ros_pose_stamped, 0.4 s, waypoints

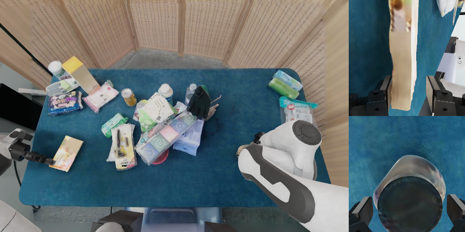R 406 -294 98, 0 0 -100, -99 10 0, 76. L 272 573 39, -18 -90 -41, -7 -40 91, 36. Camera 244 12 848, 36 5 -93, 12 -99 -1
right_pose: {position: {x: 0.4055, y: -0.2941, z: 0.0978}, orientation: {x: -0.670, y: 0.743, z: 0.000, w: 0.001}}
right_gripper: {position: 0.0762}
left_pose: {position: {x: 0.2722, y: 0.5726, z: 0.0394}, orientation: {x: 0.835, y: -0.077, z: -0.057, w: 0.542}}
left_gripper: {position: 0.0357}

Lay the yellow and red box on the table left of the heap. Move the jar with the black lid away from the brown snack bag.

right_pose: {position: {x: 0.4046, y: -0.2943, z: 0.1049}, orientation: {x: -0.670, y: 0.743, z: 0.001, w: 0.000}}
right_gripper: {position: 0.0848}
left_pose: {position: {x: 0.2784, y: 0.6017, z: 0.0492}, orientation: {x: 0.835, y: -0.078, z: -0.057, w: 0.542}}
left_gripper: {position: 0.0356}
